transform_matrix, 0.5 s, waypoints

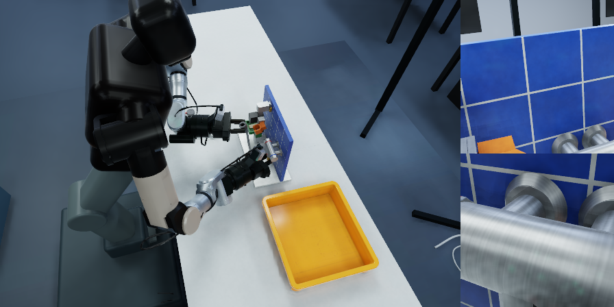R 413 -80 102, 90 40 -18, 41 -91 0, 17. L 333 15 217, 94 -33 10, -32 -94 -12, 27. Camera 92 -727 1114, 15 57 -81, 97 -26 0
right matrix: 0.162 0.406 0.899 0.413 0.077 -0.914 0.399 -0.080 0.984 0.004 -0.180 0.102; gripper: 0.017
left matrix: -0.133 -0.323 0.937 0.333 -0.078 -0.939 -0.335 0.015 0.988 -0.117 0.099 0.217; gripper: 0.027

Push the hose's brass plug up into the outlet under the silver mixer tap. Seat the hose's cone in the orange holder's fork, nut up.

right matrix: 0.151 0.406 0.901 0.413 0.074 -0.914 0.399 -0.079 0.986 0.007 -0.169 0.106; gripper: 0.000
left matrix: -0.134 -0.323 0.937 0.333 -0.079 -0.939 -0.335 0.015 0.988 -0.119 0.101 0.217; gripper: 0.000
